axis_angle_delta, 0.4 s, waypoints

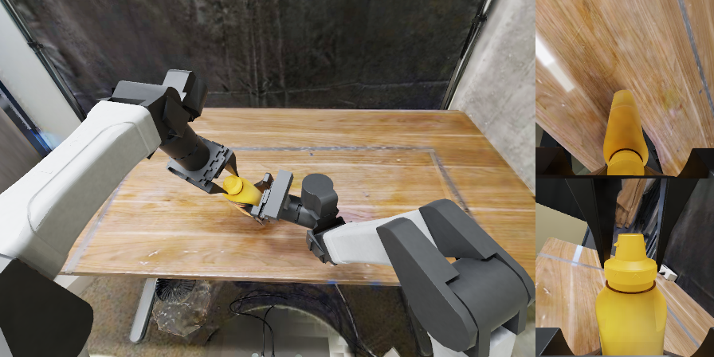R 442 79 118, 37 93 -4, 85 -32 41, 43. L 406 105 214, 40 -15 -90, 77 -48 42, 36. Camera 30 11 622, 69 3 -72, 2 -100 -1

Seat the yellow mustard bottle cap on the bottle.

right position: -0.2 0.3 0.7; rotation: 0.40 -0.77 0.50 1.8; gripper: 2.0
left position: 0.0 0.1 -0.2; rotation: -0.41 0.17 0.90 16.8; gripper: 2.4
